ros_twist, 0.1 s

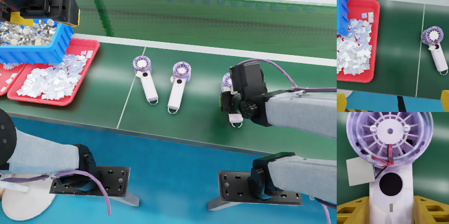R 267 -193 28, 62 -8 -78, 0 -99 10, 39. L 278 277 305, 45 1 -89, 0 -100 -1, 89. Camera -90 -3 549, 51 4 -86, 4 -100 -2

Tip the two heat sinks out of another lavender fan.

right_twist: {linear: {x: 0.003, y: 0.002, z: -0.021}, angular: {x: -0.03, y: -0.02, z: -0.01}}
right_gripper: {position: 0.032}
left_twist: {linear: {x: 0.000, y: 0.000, z: 0.000}, angular: {x: 0.00, y: 0.00, z: 0.00}}
left_gripper: {position: 0.090}
